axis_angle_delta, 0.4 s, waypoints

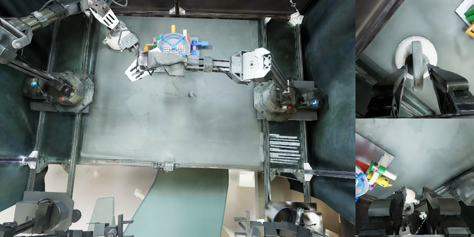R 58 126 185, 26 33 -91, -68 73 7, 27. L 290 277 108, 19 -18 -97, -68 -73 0, 35. Camera -291 -28 1016, 18 0 -98, 4 -100 0

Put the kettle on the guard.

right position: 0.0 0.0 0.0; rotation: -0.92 0.39 -0.06 0.1; gripper: 2.8
left position: -0.1 -0.1 0.0; rotation: 0.67 0.03 -0.74 0.1; gripper: 0.0
